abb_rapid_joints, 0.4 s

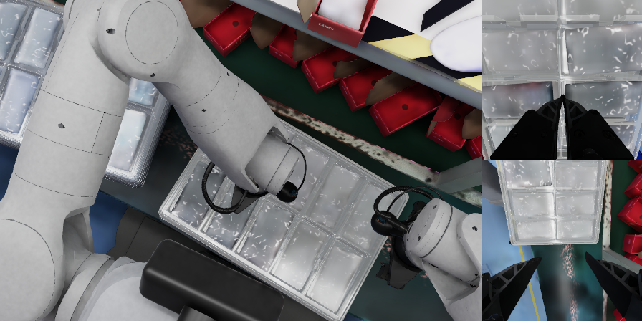R joints -155 7 139 -137 8 55 67, 245 -244 198, 0 0 -100, 100 -8 0, 82. L joints 166 85 -128 -112 -94 38 4, 247 26 73, -4 2 -100, -100 9 4, 5. Camera 114 -10 1125, 16 8 -98, 43 -90 0
T_ROB_R: MoveAbsJ [-155.2,6.6,139.3,-136.5,8.3,54.8,67.3], vmax, fine, tool0;
T_ROB_R: g_MoveTo 82.2;
T_ROB_L: MoveAbsJ [166.2,84.8,-127.8,-111.9,-94.1,37.9,3.9], vmax, fine, tool0;
T_ROB_L: g_MoveTo 4.9;

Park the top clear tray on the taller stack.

T_ROB_L: MoveAbsJ [163.6,85.1,-127.6,-113.6,-95.1,37.3,3.7], vmax, fine, tool0;
T_ROB_L: g_MoveTo 0.0;
